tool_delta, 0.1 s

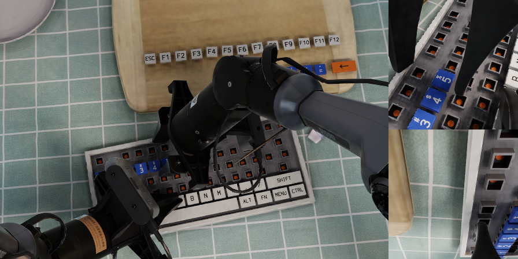R -60 831 251, -49 87 -11, 20 -1 -98, 43. L -53 841 187, 68 57 46, 56 0 -83, 0. Camera 872, -2 94 33, 100 3 0

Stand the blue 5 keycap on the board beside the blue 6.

R504507507498501500501 L492500500500496500500
